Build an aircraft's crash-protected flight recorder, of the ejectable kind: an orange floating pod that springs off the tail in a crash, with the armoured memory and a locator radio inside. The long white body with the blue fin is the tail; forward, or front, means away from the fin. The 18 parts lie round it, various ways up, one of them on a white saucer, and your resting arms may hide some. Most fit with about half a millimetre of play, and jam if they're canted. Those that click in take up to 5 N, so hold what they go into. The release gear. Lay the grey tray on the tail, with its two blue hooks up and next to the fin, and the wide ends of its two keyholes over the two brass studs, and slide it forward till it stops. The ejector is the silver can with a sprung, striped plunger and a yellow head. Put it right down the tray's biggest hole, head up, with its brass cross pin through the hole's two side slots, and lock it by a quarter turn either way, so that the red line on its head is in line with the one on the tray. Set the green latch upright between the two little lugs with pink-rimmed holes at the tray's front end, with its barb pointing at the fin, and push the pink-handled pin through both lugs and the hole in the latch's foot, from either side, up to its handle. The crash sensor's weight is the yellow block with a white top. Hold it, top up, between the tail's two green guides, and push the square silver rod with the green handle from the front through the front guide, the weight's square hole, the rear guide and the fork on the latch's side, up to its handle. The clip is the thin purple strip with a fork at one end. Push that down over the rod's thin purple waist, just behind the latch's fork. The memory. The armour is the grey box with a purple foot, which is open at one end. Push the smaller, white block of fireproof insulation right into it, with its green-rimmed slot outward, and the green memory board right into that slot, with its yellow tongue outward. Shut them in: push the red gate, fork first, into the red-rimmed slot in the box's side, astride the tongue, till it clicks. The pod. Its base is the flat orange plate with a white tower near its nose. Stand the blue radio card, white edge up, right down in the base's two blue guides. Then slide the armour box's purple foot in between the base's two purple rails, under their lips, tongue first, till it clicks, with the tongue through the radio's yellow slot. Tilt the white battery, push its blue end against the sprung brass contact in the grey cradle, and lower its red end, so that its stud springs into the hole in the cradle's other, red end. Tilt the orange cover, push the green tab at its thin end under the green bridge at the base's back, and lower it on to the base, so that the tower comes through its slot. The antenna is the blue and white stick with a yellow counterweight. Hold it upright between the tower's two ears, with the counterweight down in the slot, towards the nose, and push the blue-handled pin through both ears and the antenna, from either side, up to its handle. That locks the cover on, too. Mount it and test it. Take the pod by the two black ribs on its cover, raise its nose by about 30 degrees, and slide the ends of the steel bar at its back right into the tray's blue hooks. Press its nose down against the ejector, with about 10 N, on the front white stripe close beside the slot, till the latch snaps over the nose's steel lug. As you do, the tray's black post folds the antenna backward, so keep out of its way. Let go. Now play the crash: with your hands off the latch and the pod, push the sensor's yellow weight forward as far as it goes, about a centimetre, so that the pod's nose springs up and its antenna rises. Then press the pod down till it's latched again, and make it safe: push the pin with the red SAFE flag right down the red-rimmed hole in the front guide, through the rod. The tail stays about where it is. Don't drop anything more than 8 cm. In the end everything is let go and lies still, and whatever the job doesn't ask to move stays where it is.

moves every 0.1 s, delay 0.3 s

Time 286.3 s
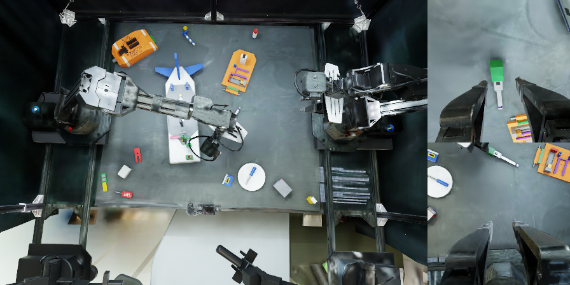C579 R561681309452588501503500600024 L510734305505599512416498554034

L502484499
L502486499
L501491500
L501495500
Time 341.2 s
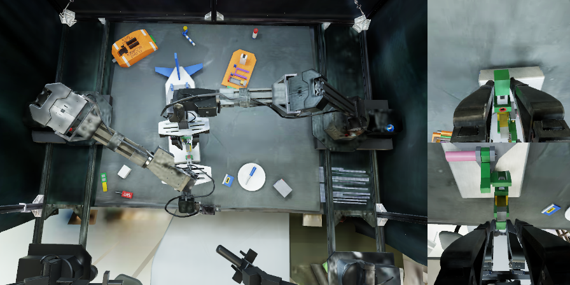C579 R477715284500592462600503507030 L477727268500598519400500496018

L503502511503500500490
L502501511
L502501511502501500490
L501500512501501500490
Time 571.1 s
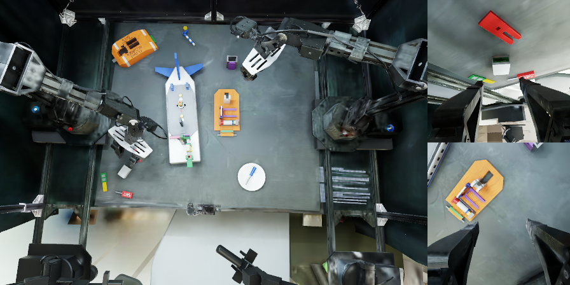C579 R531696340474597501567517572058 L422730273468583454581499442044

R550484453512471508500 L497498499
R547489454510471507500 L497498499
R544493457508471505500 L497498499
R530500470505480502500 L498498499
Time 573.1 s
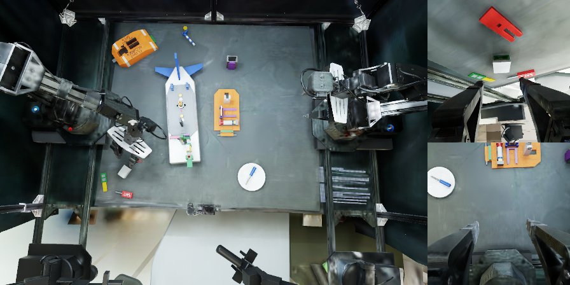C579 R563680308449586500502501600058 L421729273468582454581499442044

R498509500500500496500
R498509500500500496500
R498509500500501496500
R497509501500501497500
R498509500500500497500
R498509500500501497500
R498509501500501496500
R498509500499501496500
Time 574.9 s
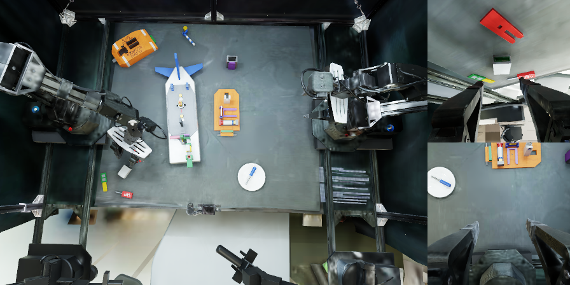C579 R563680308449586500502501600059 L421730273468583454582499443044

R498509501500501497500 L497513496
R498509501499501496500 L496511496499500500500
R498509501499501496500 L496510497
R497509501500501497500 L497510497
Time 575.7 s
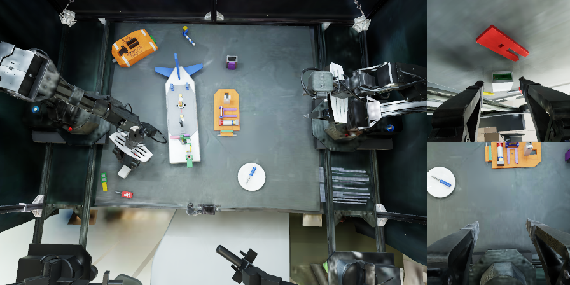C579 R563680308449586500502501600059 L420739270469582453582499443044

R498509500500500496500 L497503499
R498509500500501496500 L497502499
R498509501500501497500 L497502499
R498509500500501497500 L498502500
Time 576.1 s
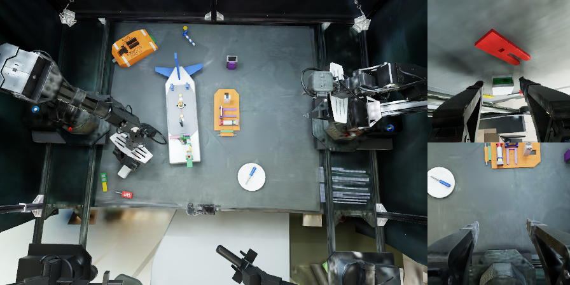C579 R563680308449586500502501600059 L419740270469582453582499443044

R498509500499500497500 L497502500
R497509500499500496500 L498501500
R498509501500501496500 L498501500
R498509501500501497500 L498501500
R498509501500501497500 L498501500
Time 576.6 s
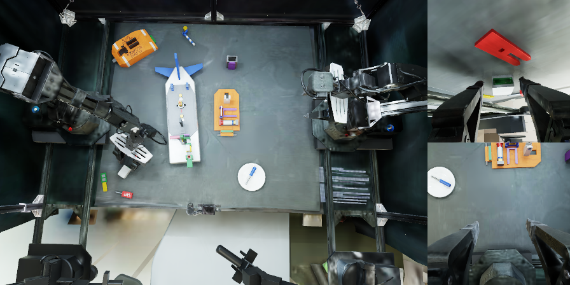C579 R563680308449586500501501600059 L419740270469582453582499443044

R498509500500501497500 L498502500
R498509500500501496500 L498502500
R498509500499501496500 L498501500
R498509500499501497500 L498501500
R498509500500501497500 L497501500
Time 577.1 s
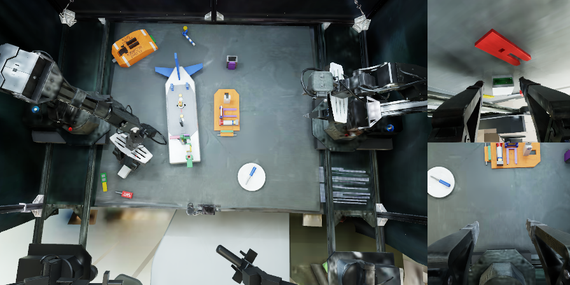C579 R563680309449586500502500600059 L419740270469582453582499443044

R497509501500501497500
R498509501500501496500 L498501500
R498509500500501496500
R498509501500501496500
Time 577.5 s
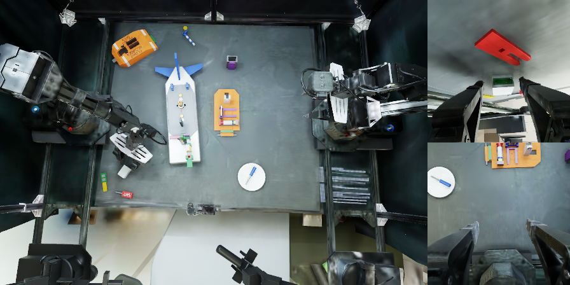C579 R563680308449586500502501600059 L419740270469582453582499443044

R498509500499501497500
R498509500499501497500
R498509500500501497500
R497509501500501497500
R498509501500501496500
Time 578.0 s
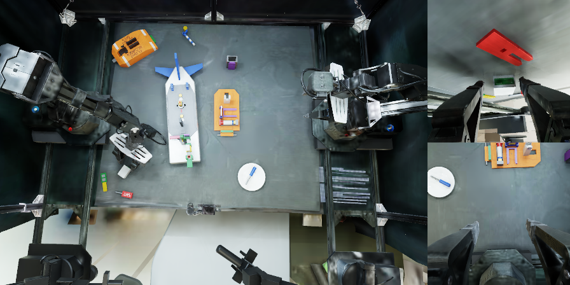C579 R563680308449586500502501600059 L419740270468582453582499443044

R498509500499501496500
R498509500499501496500
R498509501500501497500
R498509501500501497500
R497509501500501497500
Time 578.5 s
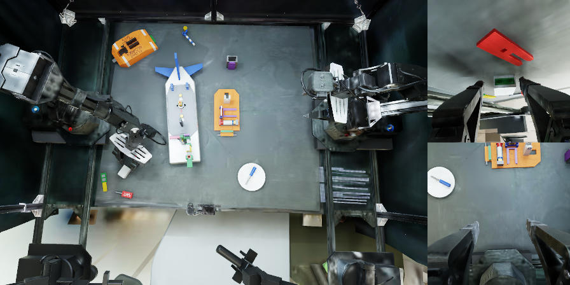C579 R563680308449586500502501600059 L419740270468582453582499443044

R498509501500501496500
R498509501500501497500 L502501498501500501500
R498509501500501497500 L502502496
R498509501500500496500 L503501496
R498510501500500496500 L504499497
R498509501500501496500 L504499499
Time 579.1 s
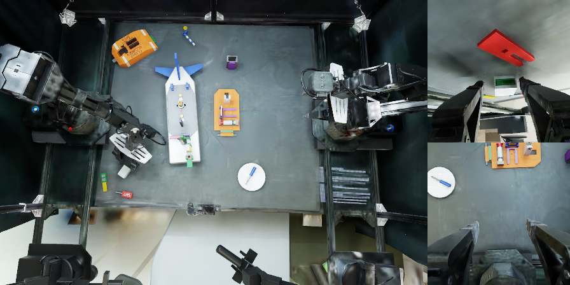C579 R563680308449586500502501600059 L418741270467582453582500443044

R498509501500501496500 L504499499
R498509501500501497500 L504499499
R498509501500501497500 L504499499
R498509501500501497500 L504499499
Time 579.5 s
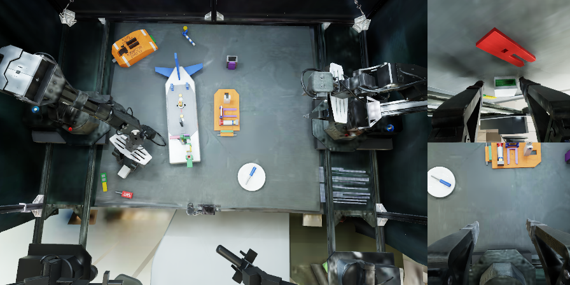C579 R563680308449586500501501600059 L418741269467582454582501442044

R498509501499501496500 L504499499
R498509501499501496500 L504499499
R498509501500501497500 L502499500
R498509501500501497500
R498509501500501497500
R497509500500501496500
R498509500500501496500
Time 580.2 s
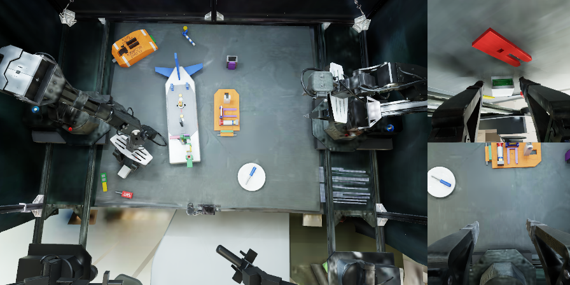C579 R563680308449586500502501600059 L419741269467582454582500443044

R498509500500501497500
R498509500499501497500
R498509500499501497500
R498509500500501496500
R498509501500501496500
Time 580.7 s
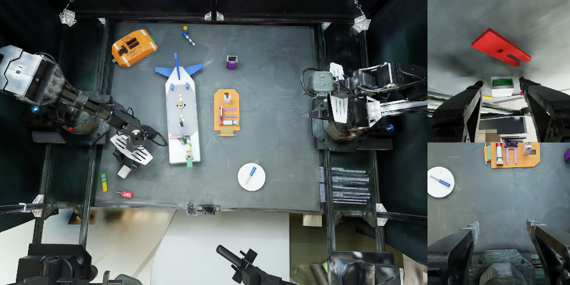C579 R563680309449586501502500600059 L419741269467582454582500443044

R498509501500501497500
R498509500500501497500
R498509501500501497500
R498509500499500496500
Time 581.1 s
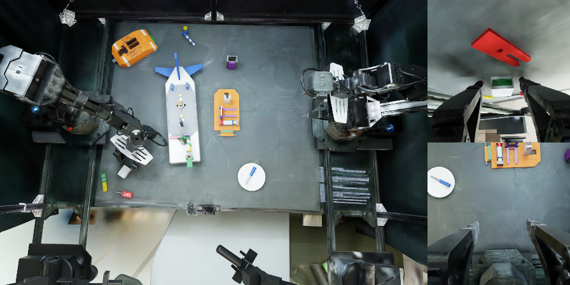C579 R563680309449586501502501600059 L419741269467582454582500443044

R498509500499500496500
R498509501500501497500
R497509501500501497500
R497509501500501497500
R498509500500501496500
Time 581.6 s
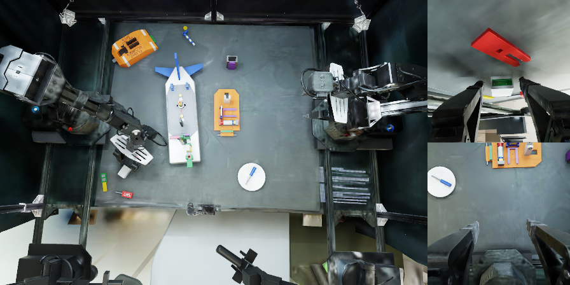C579 R563680308449586500501501600059 L419741269467582454582500443044

R498509500500501496500
R498509500500501496500
R498509500499501497500
R498509500499501497500
R498509501500501497500 L500500500500500500460
R498509501500501496500 L500500500500500500460
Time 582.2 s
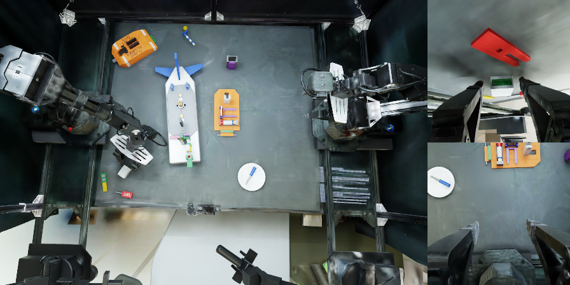C579 R563680308449586501502500600059 L419741269467582454582500443044

R498509501500501496500 L500500500500500500471
R498509501500501497500 L500500500500500500473
R498509501500501497500 L500500500500500500473
R498509501500501497500 L500500500500500500473
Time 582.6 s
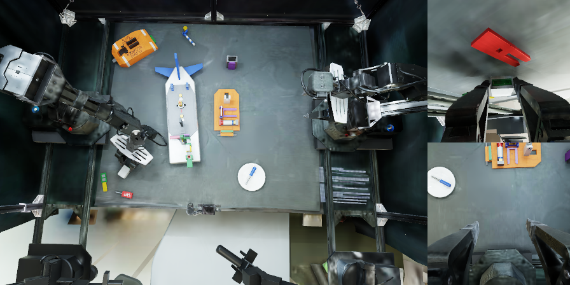C579 R563680308449586500502501600059 L419741269467582454582500443028

R498509501500501496500
R498509501500501496500
R498509501500501497500
R498509500499501497500
R498509500499501497500
R497509501500501496500
R498509501500501496500
R498509501500501497500
R498509501500501497500
R498509501500501497500
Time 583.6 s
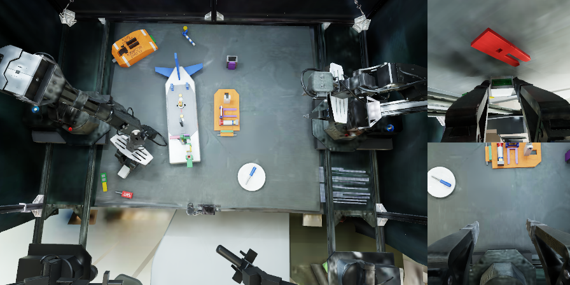C579 R563680308449586500502501600059 L419741269467582454582500443028

R498509501500501496500
R498509501500501496500
R498509501500501497500
R498509501500501497500
R498509500499501497500
R497509500499501496500
R498509501500501496500
R498509501500501497500
R498509501500501497500
R498509501500501497500
R498509501500501496500
R497509501500501496500
R498509501500501497500
R498509501500501497500
R498509501500501497500
R497511505498504496500 L500497500
R495512509497508495500 L500494499
R492515521493518494500 L504482502500500499490
R489518529489525492500 L509471504
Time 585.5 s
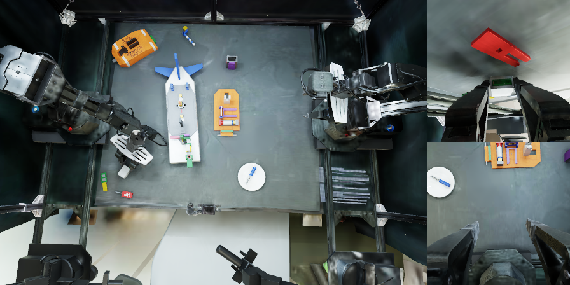C579 R563680308449586500502501600059 L419741269467582454582500443028

R486520536485531492500 L524464514503501497490
R484520538482533493500 L537461525506500495490
R481519538480533495500 L546464538510499495490
R479519539479532497500 L549467546514499495490
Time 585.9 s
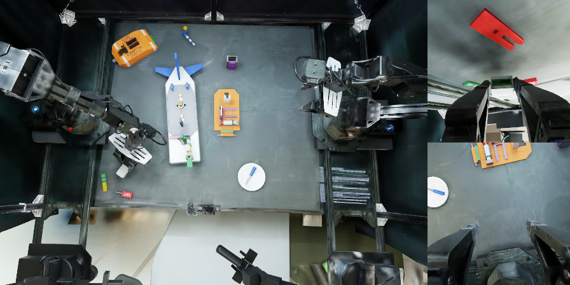C579 R561683315453588503523509597059 L421734269468583454581500442028

R478520539478531498500 L550471552517498496490
R477520539477531499500 L549473555520498497490
R476520540476530500500 L548477558522496497490
R476521540476530501500 L547479559523495497490
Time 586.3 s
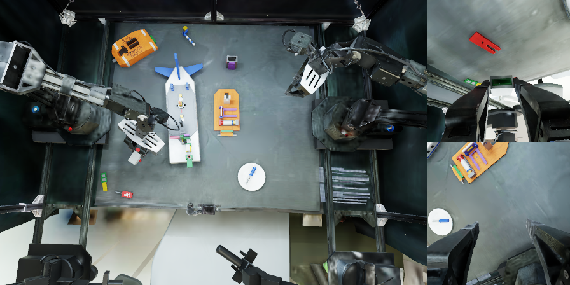C579 R556689328458591499558527577059 L436721281473590465582503442028

R478522541476530502500 L547481561525493496490
R479522541475529503500 L547482562526492495490
R480522541475529504500 L548483562526491494490
R481522541475528505500 L548484563526491493490
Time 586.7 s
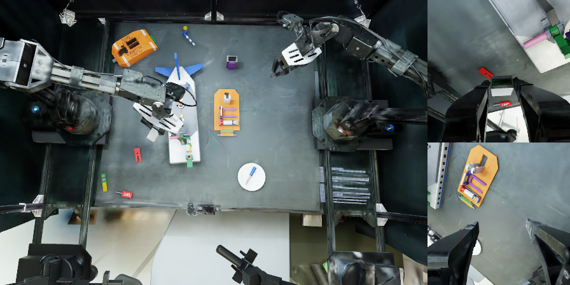C579 R548695341455589489579545541059 L453713300478597489585514448028

R483522540475528506500 L549486563527491491490
R485523539474528506500 L550487563527491490490
R487522537474528506500 L551489562527491489490
R488522534474528506500 L552490563527492488490
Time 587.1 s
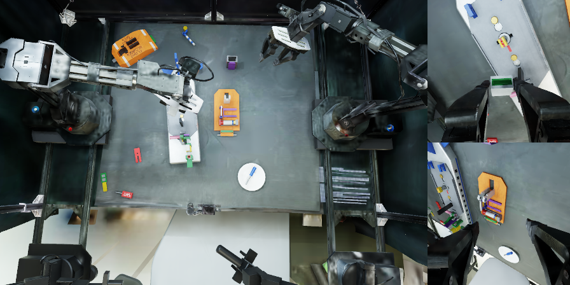C579 R541702354446582481583555499059 L469708320485597517591521463028

R490521530476526506500 L554492562527493488490
R491521526477524506500 L554493562527494488490
R494515518483517504500 L554495561527494488490
R497510512489511503500 L555497560527494488490
